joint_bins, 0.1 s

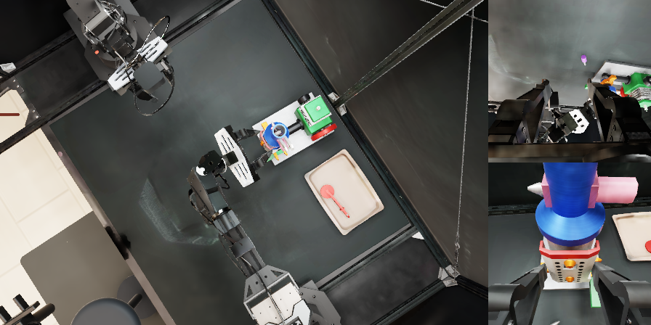R joints 0 32 -11 -53 81 -71, 177 14 131, 76 -5 -65, -8 -100 -1, 50. L joints 6 -51 51 5 56 -4, 40 246 199, 9 -57 -81, 99 17 -1, 44. Camera 92 -31 1059, 2 3 -100, 84 -55 0

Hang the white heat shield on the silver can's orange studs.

128 128 129 127 128 129 238 128 128 128 128 128 128 172
